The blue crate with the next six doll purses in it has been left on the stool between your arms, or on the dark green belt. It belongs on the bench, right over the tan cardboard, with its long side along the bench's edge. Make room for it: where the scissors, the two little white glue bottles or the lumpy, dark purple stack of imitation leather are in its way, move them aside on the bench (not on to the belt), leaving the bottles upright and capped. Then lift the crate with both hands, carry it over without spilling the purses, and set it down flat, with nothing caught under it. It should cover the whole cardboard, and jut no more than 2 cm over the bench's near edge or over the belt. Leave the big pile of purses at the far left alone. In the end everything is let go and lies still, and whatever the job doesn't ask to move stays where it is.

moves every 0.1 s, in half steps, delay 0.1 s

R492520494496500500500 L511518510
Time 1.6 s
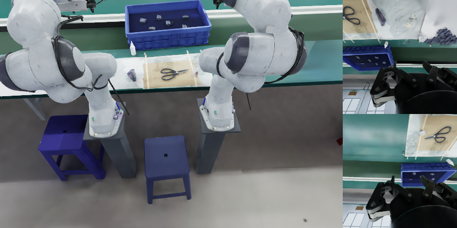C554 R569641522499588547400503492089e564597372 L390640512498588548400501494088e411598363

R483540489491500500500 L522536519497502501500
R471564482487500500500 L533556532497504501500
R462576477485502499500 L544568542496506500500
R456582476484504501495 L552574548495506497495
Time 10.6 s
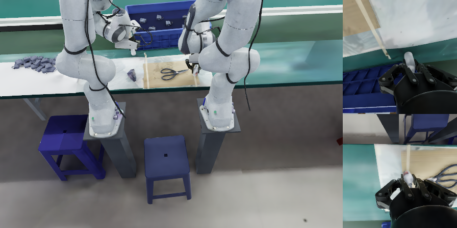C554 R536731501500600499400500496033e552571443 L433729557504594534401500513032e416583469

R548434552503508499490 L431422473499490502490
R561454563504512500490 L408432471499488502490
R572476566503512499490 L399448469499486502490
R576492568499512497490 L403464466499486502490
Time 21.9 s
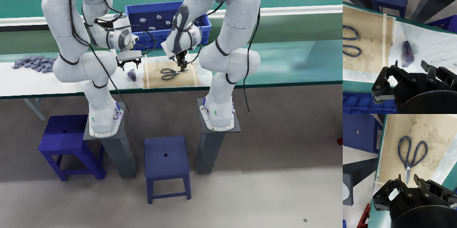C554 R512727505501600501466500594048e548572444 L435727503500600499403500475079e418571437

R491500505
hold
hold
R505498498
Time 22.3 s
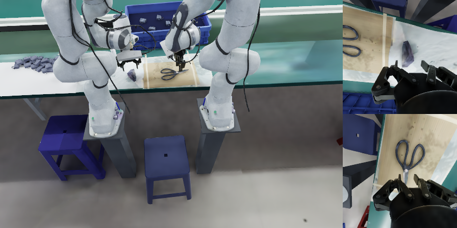C554 R511727505499600499467500594048e548572446 L435727503500600499403500475079e418571437

R505498498
R505498498
R505498498
R505498498
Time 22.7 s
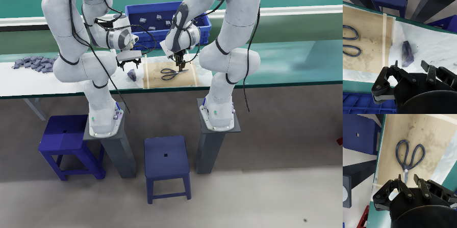C554 R511727505500600499466500594048e548572446 L435727503500600499403500475079e418571437

R505498498
R505498498
R505498498
R505498498
R505498498
R505498498
R505498498
R505498498
R504498500
R504498500
R504498502
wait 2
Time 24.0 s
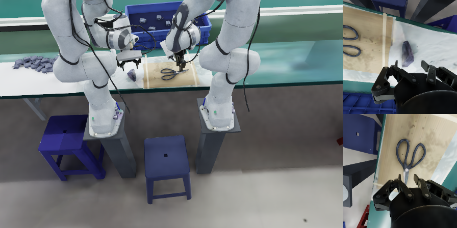C554 R511727505500600500466500594048e548572445 L435727503500600499403500475079e418571437

hold
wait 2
R498514499 L497516501
R496526498 L497526501
R495532497 L497534501
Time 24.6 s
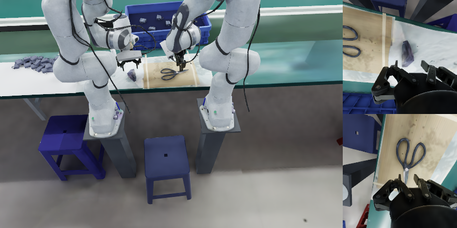C554 R512727505502600501466500594048e548572446 L435728503499600500403499477079e417571438

R488540497497500507500 L499538497499496497500
R481542498495500511500 L499536497497494496500
R477542498493502514500 L501530498497494496500
R475538497493502514500 L502524501497494496500
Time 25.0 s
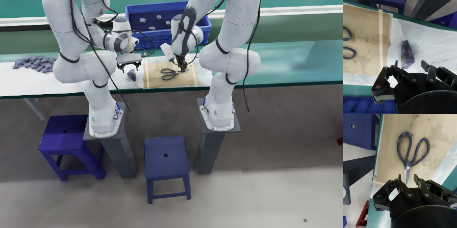C554 R514730505506600503465499594048e550572450 L434732503499600500403499477079e414573445

R470536499492500512500 L503520504
R467532500493500510500 L502520505
R464528500495500511500 L503518504
R466526501495500511500 L505514503
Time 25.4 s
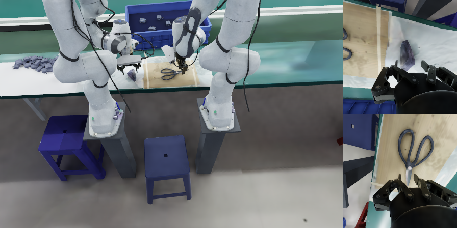C554 R515733505505600502465499594048e552574456 L433736503499600500403499476079e411574451

R469524500495500511500 L510510503
R470520501495502511500 L513504502
R470518501495502511500 L513502502
R472516502494502508500 L511500501
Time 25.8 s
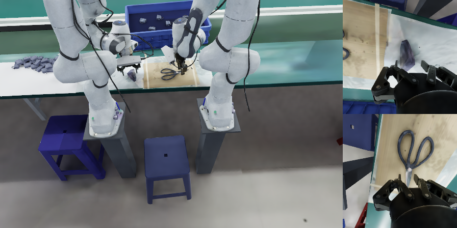C554 R514734505504600502465499594048e553574458 L433737503500600499403500475079e410575453

R473516500494500508500 L508500502
R476516499494500508500 L506500501
R482516496495500506500 L504500500
R491512496496500505500
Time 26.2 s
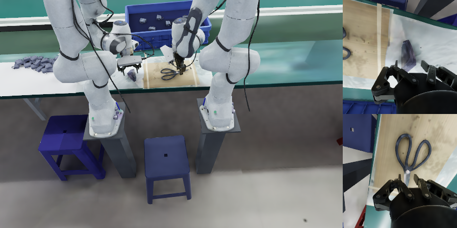C554 R512735506501600502465499594048e553575461 L434737503500600499403500475079e411575453

R497506496
hold
R504496502
R505494503
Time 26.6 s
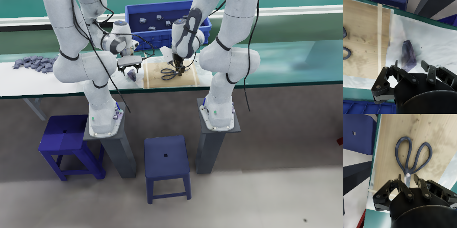C554 R510737505499600499466501594048e554577464 L434737503500600499403500474079e411575453

R505494503
R505494503
R504494502
R504494502
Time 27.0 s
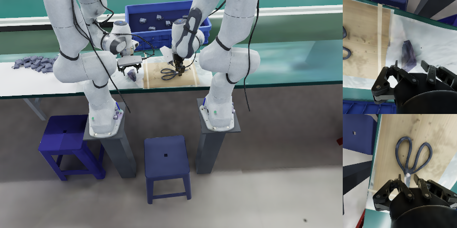C554 R510737505499600499465501594048e554577464 L434737503500600499403500474079e411575453

R506494501
R506494501
R504496500
R504496500
R504498497
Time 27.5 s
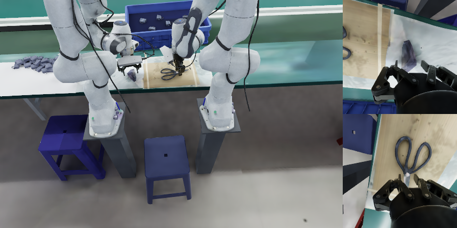C554 R510736506499600500465500594048e553576464 L434737503500600499403500474079e411575453

R504500495
R505500494
R503502493
R503500495
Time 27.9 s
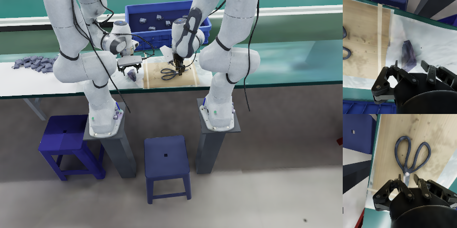C554 R510736506500600500465500594048e553576463 L434737503500600499403500474079e411575453

hold
hold
hold
hold
hold
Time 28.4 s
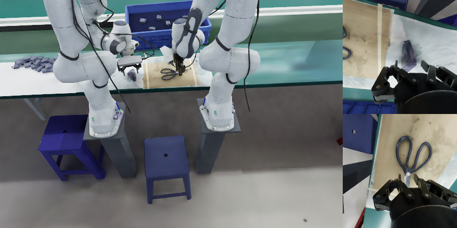C554 R511736505500600500465500594048e553576463 L434737503500600499403500474079e411575453

hold
R500502500500500500460 L499500502500500500460
R502502501500500500460 L499500502500500500460
R502502501500500500460 L499500502500500500460
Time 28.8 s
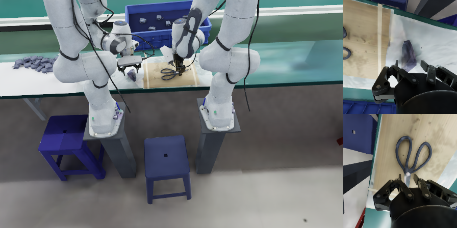C554 R511736505500600500465500594038e553576463 L434737503500600499403500474069e411575453

R502502501500500500471 L499500502500500500460
R502500501500500500479 L500500500500500500460
R502500501500500500479 L500500500500500500460
R502500501500500500479 L500500500500500500460
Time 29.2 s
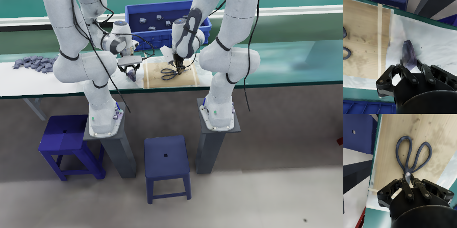C554 R511736505500600500465500594022e553576462 L434737503500600499403500474050e411575453

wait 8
R508470502 L494470504
R516440503 L487438505
R545434508501486498490e458466357 L459430511e550472384
R575436514505472494490e456470352 L423426516504504506490e545472380
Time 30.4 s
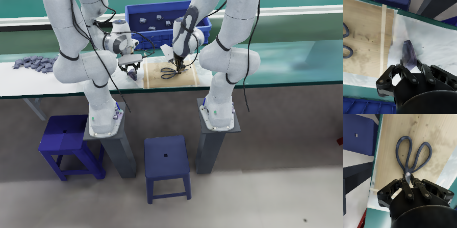C554 R511734505497600497466501594022e553575459 L435735504504600498404503473050e411574451

R597450516508464493490e466478377 L399438520505504509490
R603466517508460493490 L393458519505502509490
R595480515504460495490 L393476515501502507490
R581490512501460498490 L397490510
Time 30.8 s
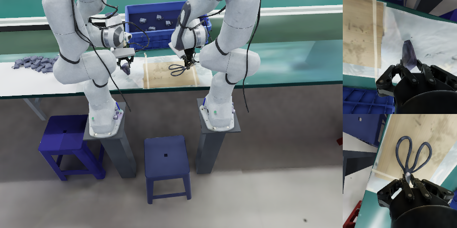C554 R526728508500600500451500587022e549571444 L424728510502600500403502474050e414572442

R572494513497460501490 L399498511
R568494515498460504490 L404502515
R571494519499460502490 L426518515
R573494520499460502490 L446534514
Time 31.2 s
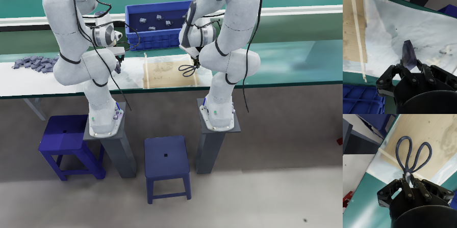C554 R540727510501600500435500576022e551571443 L409728512500600501403500474050e410572443

R577494520500460500490 L473544509
R579494521500460500490 L492546507
R583496520500460500490 L502538505
R585496521498460499490 L505528504
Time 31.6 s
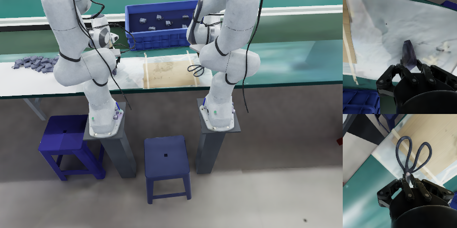C554 R553727512500600500422499562022e555571444 L403733513499600500403499476050e404574449

R584498523498458499490 L503518504
R583498525498458499490 L503512504
R584500529497458501490 L503506504
R582500533497458501490 L505502503
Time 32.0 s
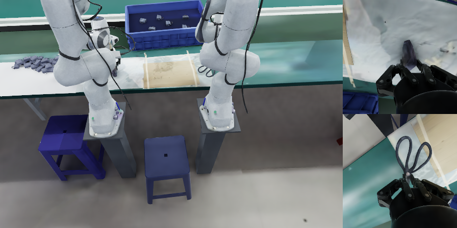C554 R567726513501600501411500546022e558571444 L403736513500600499403500475050e401576454

R584504534497458501490 L505500503
R584508534495460502490 L505498503
R584512532494460504490 L505498503
R586516533492460503490 L505498503
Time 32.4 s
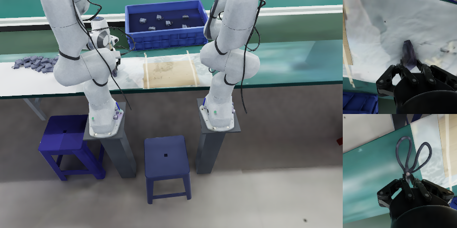C554 R581725516502600503404501528022e561571445 L403736514500600499403500475050e400576454

R585520535492460503490 L505498503
R577524533492462503490
R561526530492470503490
R546536524492478503490
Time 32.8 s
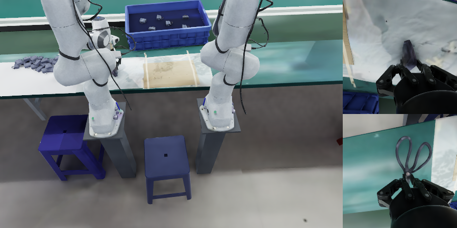C554 R593725518502600503401501510022e566572448 L404736514500600500403500475050e401576454

R532544522492484503490
R524546518494488504490
R519542520495490502490
R517540519496492503490
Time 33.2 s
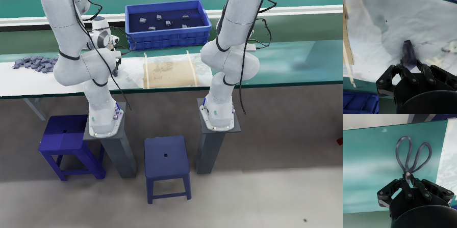C554 R598728519501600501400501504022e570573453 L404736514500600500403500475050e401576454

R513538520497494501490
R511538519497494501490
R509534518
R507534517
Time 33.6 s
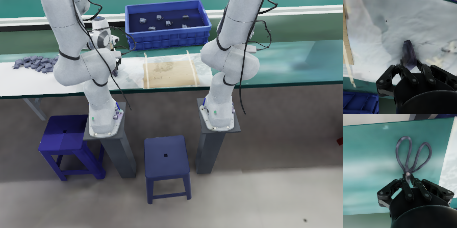C554 R599730519501600501400501502022e573574456 L404736514500600500403500475050e401576454

R507534517
R506534516
R506532516
R506528516
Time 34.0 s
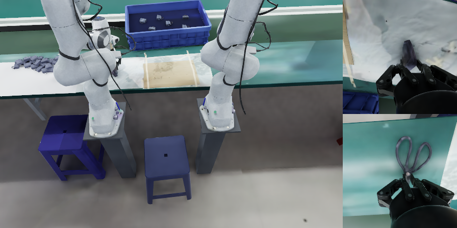C554 R599732520500600501400500502022e574575458 L404736514500600500403500475050e401576454

R506524516
R503522517
R503520517
R504520515
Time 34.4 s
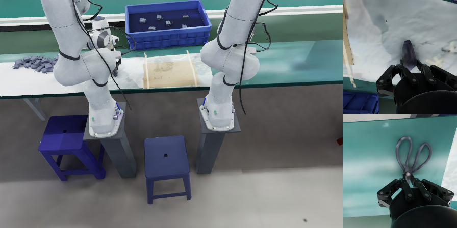C554 R600733520500600501400500501022e575576459 L404736514500600500403500475050e401576454

R502520514
R499518511
R497512507
R496504503
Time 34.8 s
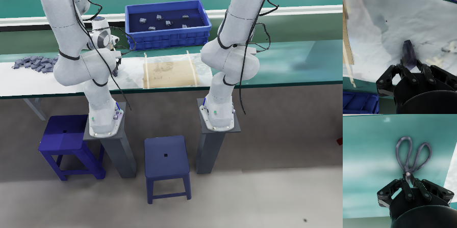C554 R600736521500600500400500500022e577577462 L404736514500600500403500475050e401576454

R497496501
R496494498
R496494498
R496494498500500500528 L498500499500500500528
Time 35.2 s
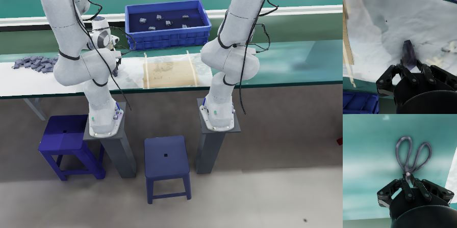C554 R600737522500600500400500501022e578578463 L404736514500600500403500475050e401576454

R496494498500500500528 L498500499500500500528
R496456498500500500528 L498462499500500500528
R498418499500500500518 L498422499500500500520
R496374498500500500505 L496378498500502500508
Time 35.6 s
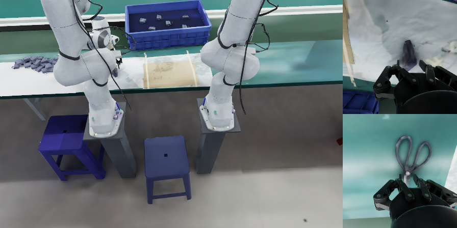C554 R600735522500600500400500500047e576577461 L405735514501600499403501474074e403575452

R495342496 L492344494
R488350516 L491334509504502506500
R478370536504496502500 L499338526505502507500
R468410558505496504500 L513378551507504503500
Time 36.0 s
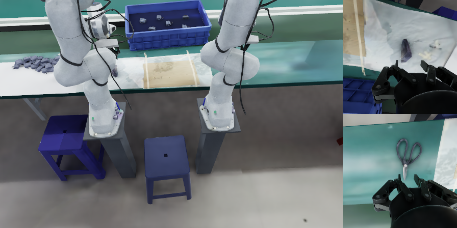C554 R600713527503600501400503501050e566571447 L403713517499600499403499475077e416571433

R461444570504496506500 L526418570505504498500
R468476553501496507500 L528462558503504495500
R468486558498498508500 L530482566500502491500
R466488566498500508500 L528490576499502493500
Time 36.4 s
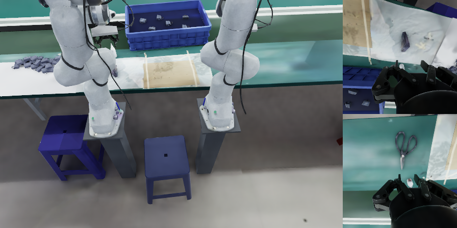C554 R596705535504600504400504498050e562570443 L404701524496600503403497477077e421571425

R474494554497500510500 L523498562499502493500
R471492564498500508500 L522496573496502494495
R470490572498498508500 L521494581496502494495
R475494557498500508500 L518496569496500494495
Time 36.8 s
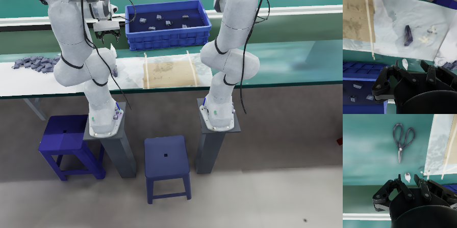C554 R593702543503600506400503497050e563571446 L406698533497600505402498478075e419570429

R471492564498498508500 L520494578499500493500
R472488571498498508500 L522496584499502493500
R477494556497498507500 L519500567498502495500
R475492566497498507500 L521502575496502494500
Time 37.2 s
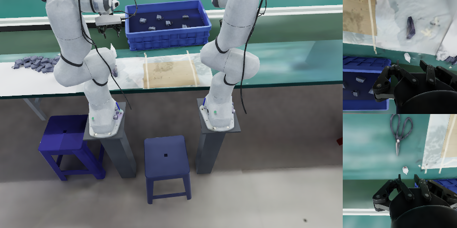C554 R589698552502600508400503496050e564572449 L408695542496600506402498479072e415571435

R474492572497498505500 L522504584498502495500
R479498557497498505500 L520506570496502494500
R478498565497498505500 L522510578497502492495
R477500571496496505500 L523512586499502493495
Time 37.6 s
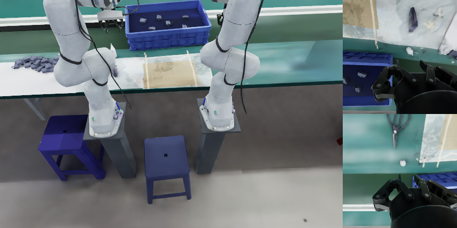C554 R585695562501600510400501496050e566573454 L409693553496600507402497481072e410572443

R473500583498496504505 L525514599499502493495
R471502592498496504505 L531518606499502493500
R469510596498496504505 L534522610499502493500
R471516597497496505500 L537524611498502490500
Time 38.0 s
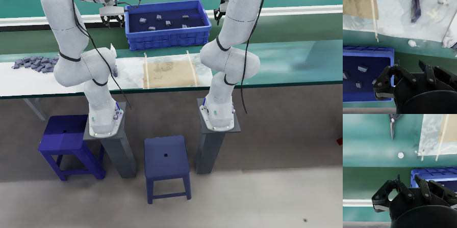C554 R581692572501599511400502494055e567575460 L410692564495599510402497482067e406574451

R471520597497496505500 L537526611498502490500
R473522598497496505500 L534526612499502493500
R472522600 L530526612498502495500
R472522600498496504500e512552586 L531526611498504495500
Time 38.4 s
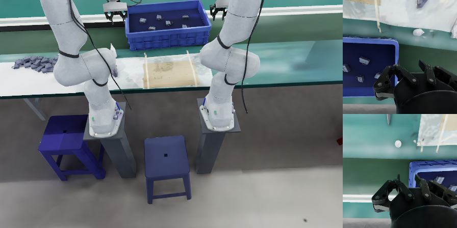C554 R576693586500599513400501492055e570579469 L413693578496599511401498483067e400580463

R472522600e508554584 L531526611498504495494
R473522598498496504500 L530528612500502496494e496572596
R475522597 L530528612500502496493e503576595
R477522598499496502500 L530530612
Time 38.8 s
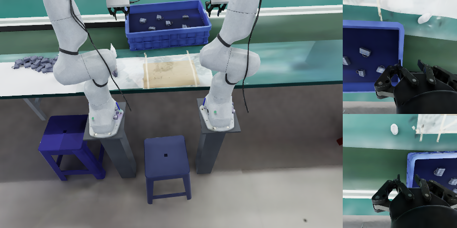C554 R569693601499599515400501490055e570586480 L416693594497599513401499485060e398588475

R481524600 L529528605499504497500
R481524598499496502500 L526528597
R489524573 L521528572
R492524567 L515528547
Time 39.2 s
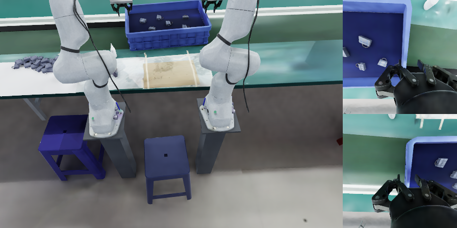C554 R565694612499599517401501489055e570592487 L418694605496599514401498486059e399595483

R494522557 L511526528
R495520556497498501500 L508522515
R496520549 L509520509
R498520541 L510518507
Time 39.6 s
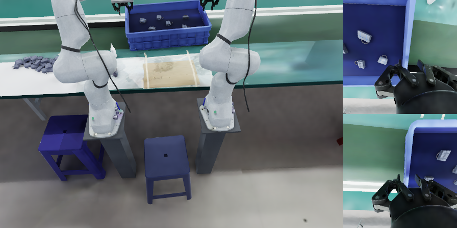C554 R563694620499598518401501488055e569598493 L419695609497599514401499486059e399599486

R501522534 L508514506
R503520530 L505508504
R505520527
R504520524
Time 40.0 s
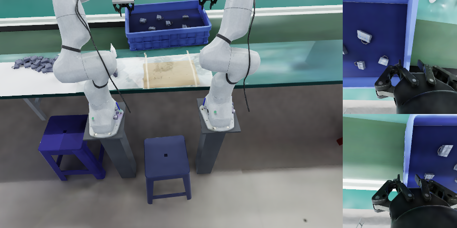C554 R561694625499598518401501487055e569602497 L420697610498599513401499487059e400601488

R504520524 L499496497
R505520522497500501500 L502498496
R507520517 L502498496
R508520511 L502498496
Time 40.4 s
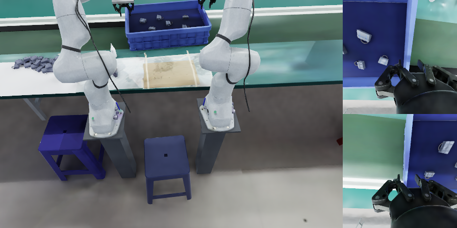C554 R560694628499598519401501487055e568604498 L420697610498599513401499487059e399601488

R511520505 L503498495
R512520503 L503498495
R510518503 L502498496
R505512503 L503498495
